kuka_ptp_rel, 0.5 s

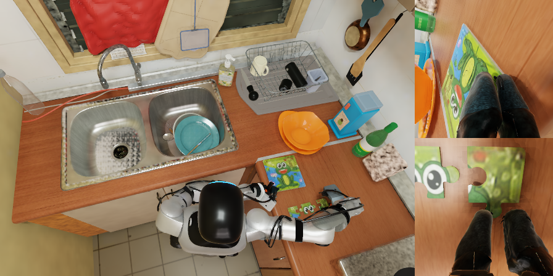R joints -76 -111 115 33 51 18 62, 113 -459 21, 12 4 -99, 31 -95 0, 12. L joints -56 -17 -79 21 18 25 -13, 188 -261 13, 22 -88 -43, -47 29 -84, 0. Camera -118 26 1010, 47 2 -88, 7 -100 2

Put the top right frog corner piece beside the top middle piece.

R: PTP_REL {A1 1.08, A2 0.92, A3 1.34, A4 0.38, A5 2.09, A6 -1.18, A7 -1.49}
R: GRIP(26.8)
